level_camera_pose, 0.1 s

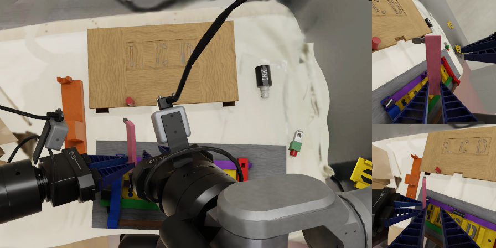R -40 564 8, -41 82 39, 90 31 29, 26. L -92 622 -11, 86 43 27, 50 -71 -49, 21. Camera 749, 3 100 10, 100 -3 0
R490641252459582539590531529026 L477656247586543527550429451021

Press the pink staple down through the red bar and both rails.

L479655249588539528548425454000
